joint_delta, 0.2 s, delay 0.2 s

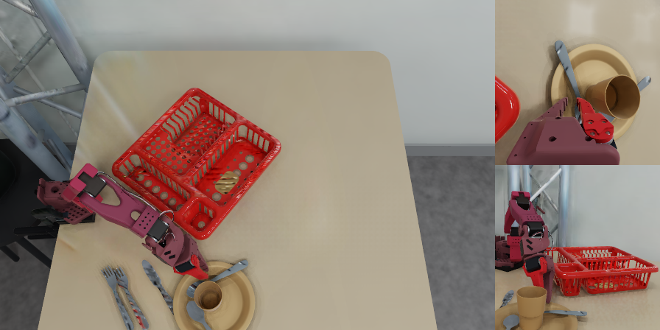R joints 31 31 -7 30 -48, 269 -189 37, 46 -32 -83, 2 -93 37, 11. Camera 352 -380 912, 2 44 -90, 100 -6 -1

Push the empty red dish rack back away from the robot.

R456317527661563499
